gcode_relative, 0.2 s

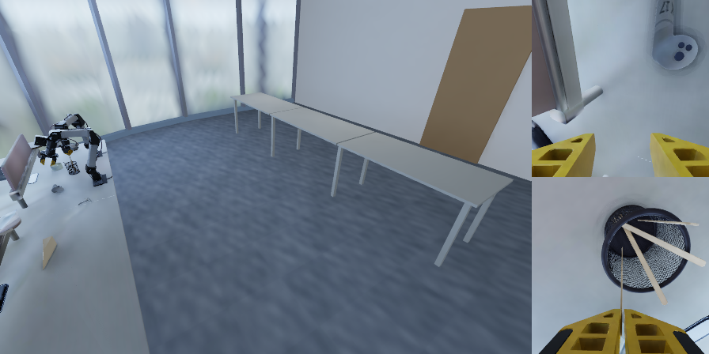R 159 2 172, 9 9 -99, 64 76 13, 1. L 260 344 250, 47 0 -88, -88 0 -47, 33. Camera -226 2663 1129, -47 -73 -51, -84 54 0

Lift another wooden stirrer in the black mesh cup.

T1 G91 G1 X1.1 Y3.0 Z-3.1 A-0.3 B0.2 C0.2 S0.0
T2 G91 G1 X0.0 Y0.0 Z0.0 A0.0 B0.0 C0.0 S33.0
